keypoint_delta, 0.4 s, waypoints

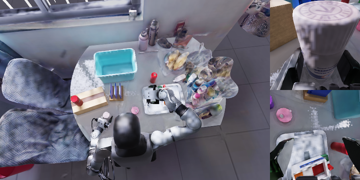R 86 859 317, -49 81 32, 2 -35 94, 81. L -197 1034 217, 43 27 86, 90 1 -44, 47. Camera 1068, -1 93 37, 100 1 0

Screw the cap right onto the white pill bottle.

R500500500499502496500499504 L498508499457500520540500479
